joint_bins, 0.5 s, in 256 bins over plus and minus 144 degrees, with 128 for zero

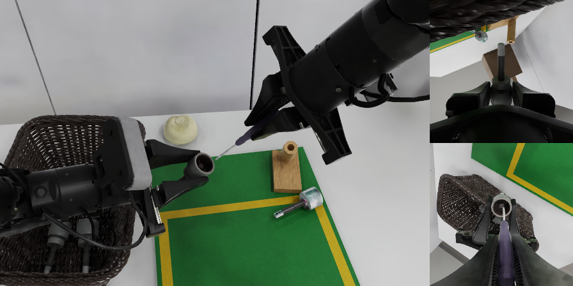R joints 19 90 -79 26 58 74, 347 -108 258, 29 51 -81, -84 -28 -47, 10. L joints -23 118 -62 62 -56 -6, 383 -33 157, 29 -93 -24, 90 17 41, 30. Camera 5 -9 583, 70 -10 -71, -14 -99 0

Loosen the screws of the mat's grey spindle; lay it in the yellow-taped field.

128 129 128 128 127 127 0 128 128 128 128 128 128 0
